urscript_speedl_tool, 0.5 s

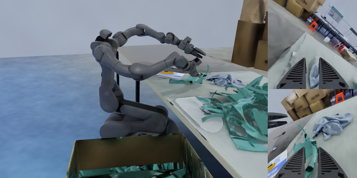R 506 530 1784, 55 46 70, 52 47 -72, 44. L 601 432 2035, 89 46 -3, 28 -60 -75, 44. Base. Camera 619, 0 34 94, 100 0 0

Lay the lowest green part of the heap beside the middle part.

speedl(in_tool([0.074, -0.053, -0.087, 0.01, -0.01, 0.00]), a=5) # right
rq_move(159) # right
speedl(in_tool([0.000, 0.000, 0.000, 0.00, 0.00, 0.00]), a=5) # left
rq_move(159) # left
set_base([0.000, 0.000, 0.000])
